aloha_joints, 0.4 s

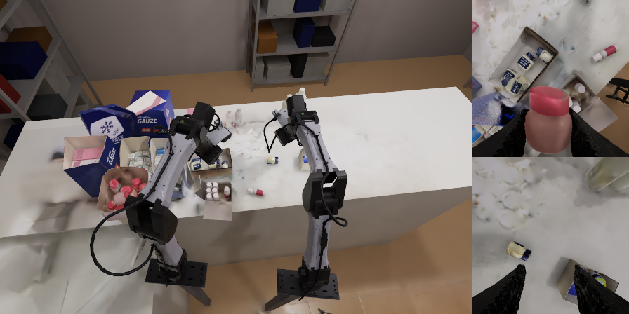R joints 10 124 121 -60 0 -25, 518 -144 169, 45 7 -89, 52 -83 20, 51. L joints -13 95 102 -77 5 25, 351 134 239, 31 -17 -93, -63 -78 -7, 41. Camera -150 14 967, 57 4 -82, 8 -100 1
[-0.231, 1.662, 1.784, -1.336, 0.094, 0.437, 0.43, 0.167, 2.159, 2.119, -1.054, 0.008, -0.442, 0.54]

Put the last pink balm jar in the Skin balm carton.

[0.138, 1.456, 1.787, -1.502, 0.085, 0.455, 0.00, 0.243, 2.266, 2.061, -1.076, 0.044, -1.125, 0.55]
